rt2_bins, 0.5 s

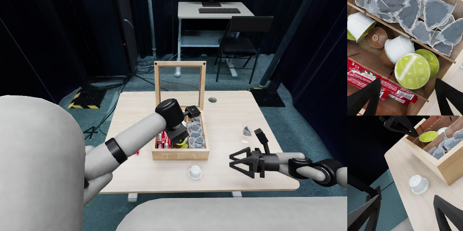R 363 -144 117, 19 95 -25, 76 -31 -57, 66. L 484 48 108, 19 -21 -96, -88 -46 -8, 66. Base. Camera 64 62 653, 70 0 -72, -1 -100 0

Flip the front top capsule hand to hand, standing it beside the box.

0 128 128 128 128 128 128 66 126 127 127 128 129 127 66 128 128 128
